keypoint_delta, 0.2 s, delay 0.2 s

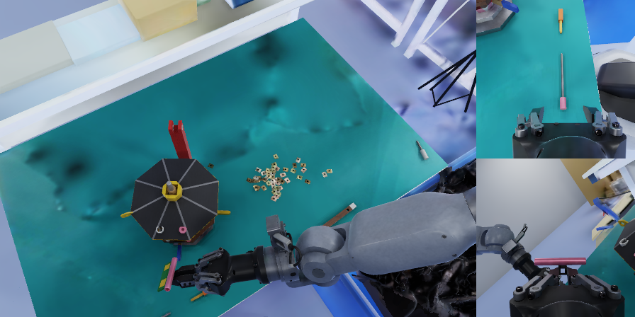R -131 681 82, -97 19 -12, 1 58 81, 13. L -284 852 -34, 40 89 23, 49 0 -87, 63. Camera 906, 0 89 45, 100 0 0

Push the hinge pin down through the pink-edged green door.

R500500500500507510500493490 L514539508482500530518501466
